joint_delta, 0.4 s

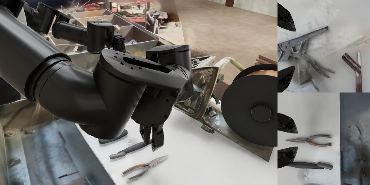R joints -58 -56 72 -95 35 -56 74, 370 -254 95, -2 -2 -100, -10 100 -1, 34. L joints -47 37 -67 -95 -32 54 -82, 454 200 49, 0 1 -100, -100 0 0, 86. Camera 66 -740 641, 40 75 -52, 88 -47 0

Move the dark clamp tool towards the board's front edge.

R502501499501505499496501 L505496512520509504511501
